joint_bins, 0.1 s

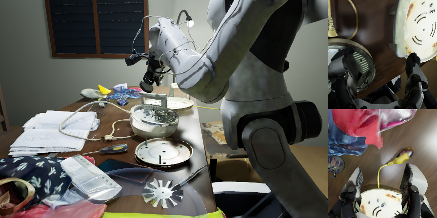R joints -73 -55 104 -94 -54 48 76, 453 -505 115, 45 -19 -87, -78 -56 -28, 70. L joints 53 -83 -41 -109 60 43 -88, 361 -70 178, 29 -42 -86, -32 -89 32, 81. Camera 159 824 334, 15 -95 -28, -99 -16 0

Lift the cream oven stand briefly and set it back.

128 129 129 129 128 128 128 145 126 128 131 129 127 130 129 168
